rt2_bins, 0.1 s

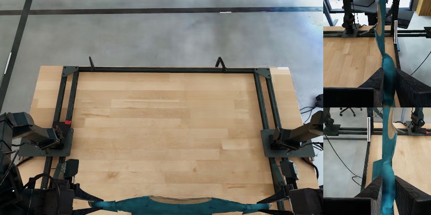R -274 -209 412, -3 84 -55, 100 3 -1, 12. L -270 179 416, 2 -87 -48, -100 0 -3, 12. Camera -314 42 1051, 42 -2 -91, 0 -100 2

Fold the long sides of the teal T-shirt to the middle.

0 128 128 128 128 128 128 255 128 128 128 128 128 128 255
